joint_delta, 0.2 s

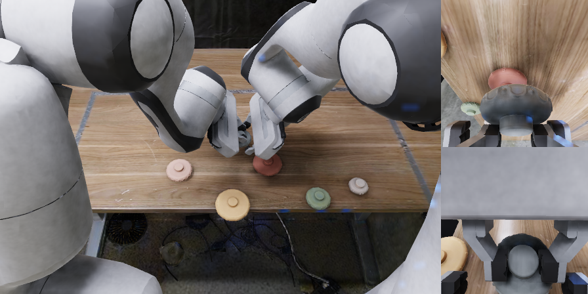R joints 41 18 -20 -136 75 140 -88, 454 -31 122, 0 57 -82, 100 0 0, 78. L joints -12 20 -11 -133 -79 141 3, 462 -15 130, 0 -71 -71, 100 0 0, 25. Camera -98 54 781, 62 -1 -79, -2 -100 0

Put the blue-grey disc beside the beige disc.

R502525512523524507497500 L500500500500500500500475
